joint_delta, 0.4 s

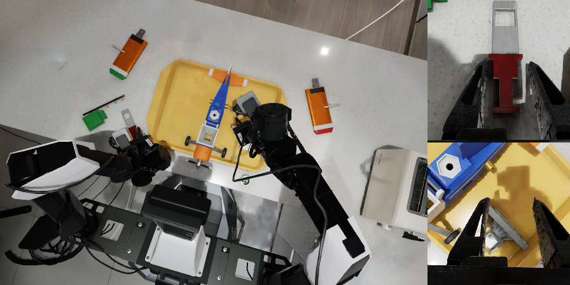R joints 40 99 -101 33 -11 -16, 419 -79 158, 48 38 -79, 69 -72 7, 40. L joints -47 99 -35 -5 74 -74, 296 254 11, 63 53 -56, 65 -76 2, 37. Camera 275 -35 810, 8 3 -100, 29 -96 -1

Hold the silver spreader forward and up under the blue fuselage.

R284442638417815082488 L500500500500500500501
